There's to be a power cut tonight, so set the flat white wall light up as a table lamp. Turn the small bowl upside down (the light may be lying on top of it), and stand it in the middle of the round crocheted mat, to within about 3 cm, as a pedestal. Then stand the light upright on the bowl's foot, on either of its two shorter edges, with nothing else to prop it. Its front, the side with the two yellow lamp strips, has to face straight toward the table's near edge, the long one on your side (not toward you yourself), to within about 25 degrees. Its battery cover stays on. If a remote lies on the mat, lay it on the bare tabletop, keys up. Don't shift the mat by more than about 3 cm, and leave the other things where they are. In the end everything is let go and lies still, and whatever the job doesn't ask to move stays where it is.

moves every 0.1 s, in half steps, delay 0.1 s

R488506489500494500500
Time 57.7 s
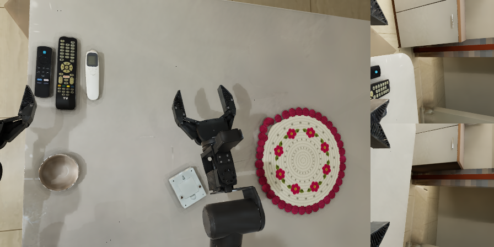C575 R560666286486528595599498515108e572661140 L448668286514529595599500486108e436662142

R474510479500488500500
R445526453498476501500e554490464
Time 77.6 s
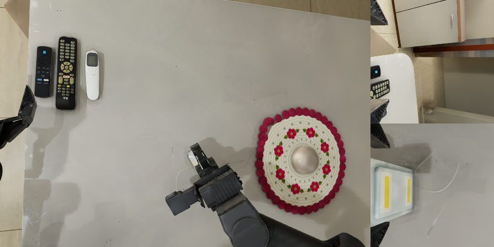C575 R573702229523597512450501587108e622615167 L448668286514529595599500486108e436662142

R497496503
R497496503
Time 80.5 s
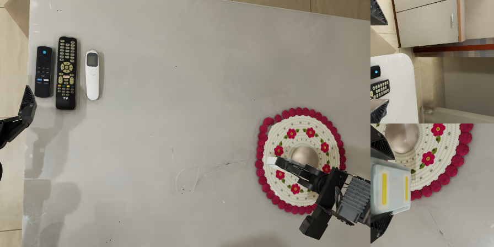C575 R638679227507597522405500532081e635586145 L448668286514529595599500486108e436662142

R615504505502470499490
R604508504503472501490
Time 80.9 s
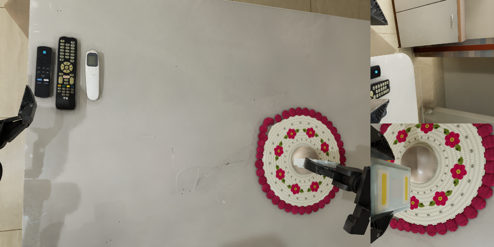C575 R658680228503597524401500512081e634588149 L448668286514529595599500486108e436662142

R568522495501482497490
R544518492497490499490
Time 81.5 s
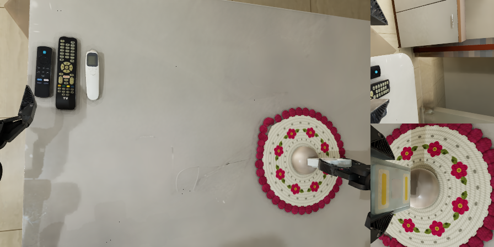C575 R671683228500597525400501500081e633591152 L448668286514529595599500486108e436662142

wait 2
R500506500
R499514498
R501526496
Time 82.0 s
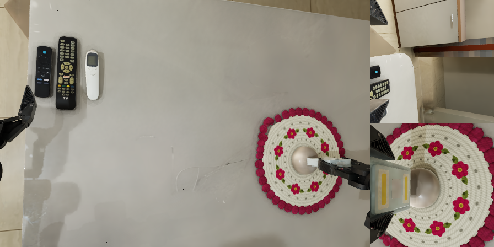C575 R671684228500597526400501500081e633591152 L448668286514529595599500486108e436662142

R502532493496500501490
R502530493
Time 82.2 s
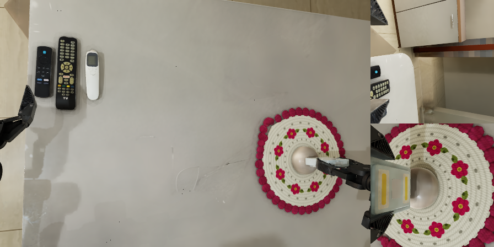C575 R672687228500597525400500499081e633592153 L448668286514529595599500486108e436662142

R499524496
R499516496
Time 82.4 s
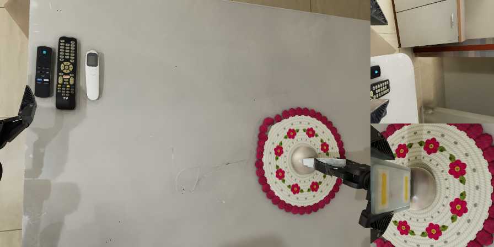C575 R671689227500597525400500499081e633593154 L448668286514529595599500486108e436662142

R501512497
R501506497500500500528
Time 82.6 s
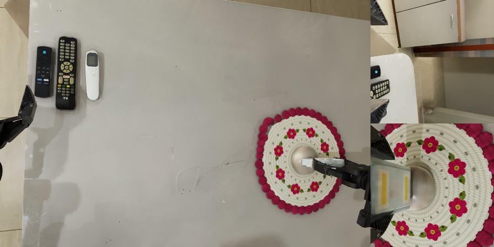C575 R672690228500597525400500500081e633593154 L448668286514529595599500486108e436662142

R499506496498500501528
R499504496498500501523
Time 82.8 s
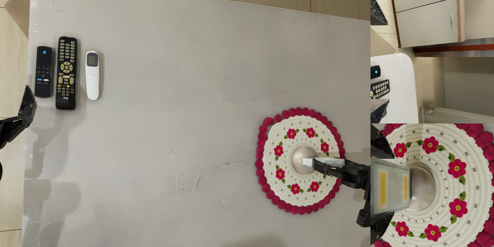C575 R672690227500597525400500499092e633593154 L448668286514529595599500486108e436662142

R499502498500500500510
hold
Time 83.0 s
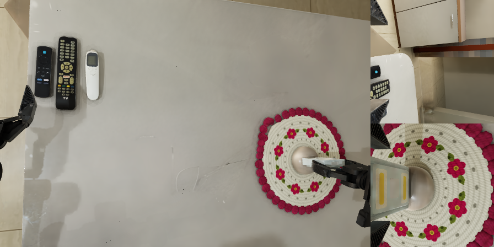C575 R671691227500597525400500499109e633593154 L448668286514529595599500486108e436662142

hold
hold
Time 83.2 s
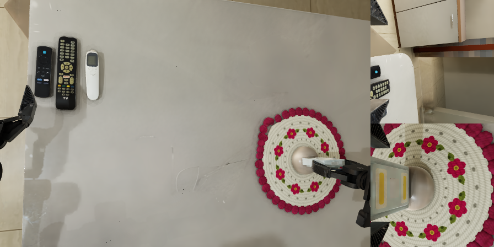C575 R671691227500597525400500499109e633593154 L448668286514529595599500486108e436662142

R501488496
R499474492
R502440487
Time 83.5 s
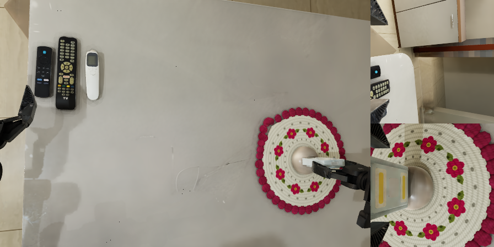C575 R671690226500597524400500499109e633592153 L448668286514529595599500486108e436662142

R500416485
R503404484
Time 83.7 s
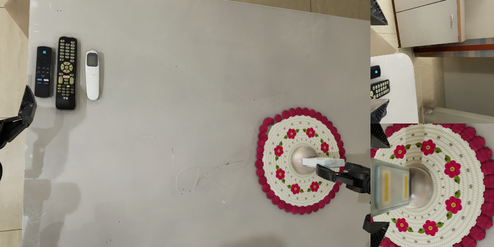C575 R672681223500597523400500500109e634589149 L448668286514529595599500486108e436662142

R500406485
R501430491
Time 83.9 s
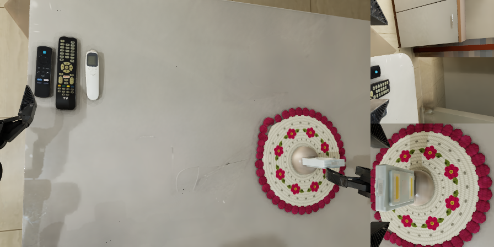C575 R672672221500597523400500500109e634586146 L448668286514529595599500486108e436662142

R499454498
R497480499
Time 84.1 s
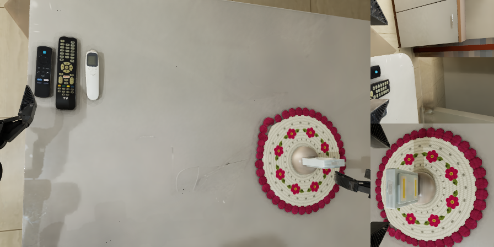C575 R672667221500597524400500500109e635584144 L448668286514529595599500486108e436662142

R499490503
hold
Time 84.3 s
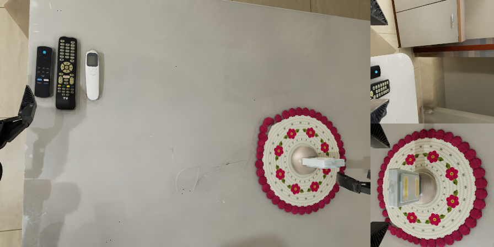C575 R672667221500597524400500500109e635584144 L448668286514529595599500486108e436662142

hold
hold
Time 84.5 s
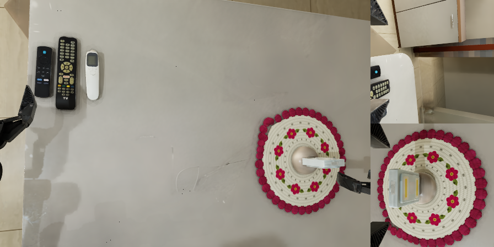C575 R672666221500597524400500500109e635584144 L448668286514529595599500486108e436662142

hold
hold
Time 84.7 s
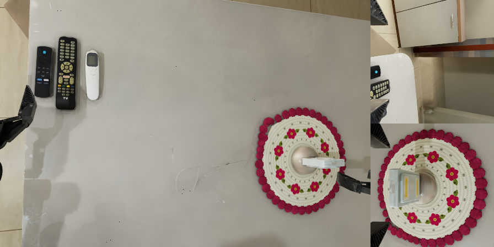C575 R672666221500597524400500500109e635584144 L448668286514529595599500486108e436662142

hold
hold
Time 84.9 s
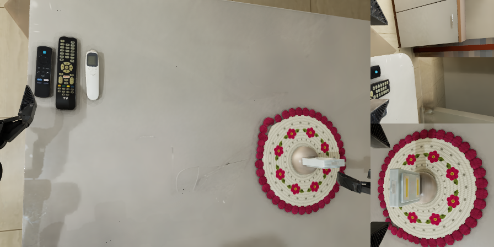C575 R672666221500597524400500499109e635584144 L448668286514529595599500486108e436662142

hold
hold
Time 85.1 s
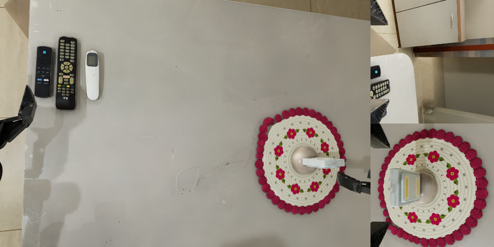C575 R672666221500597524400500499109e635584144 L448668286514529595599500486108e436662142

hold
hold
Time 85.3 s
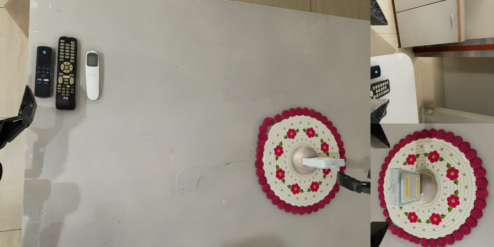C575 R672666221500597525400500499109e635584144 L448668286514529595599500486108e436662142

hold
hold
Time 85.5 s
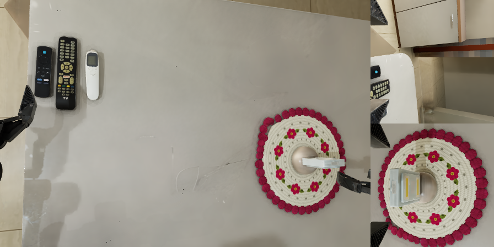C575 R672666221500597525400500499109e635584144 L448668286514529595599500486108e436662142

done
